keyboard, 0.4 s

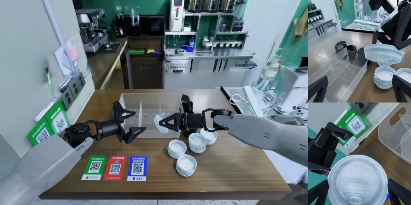R 42 420 449, -96 23 18, 29 66 70, 80. L -65 407 445, 83 18 52, 50 13 -85, 89. Base. Camera 635, 0 58 81, 100 0 0

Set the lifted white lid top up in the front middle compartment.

R> a15 r13 w10 k2 j11 x5 L> d14 r5 w7 i4 e6 l2 x1
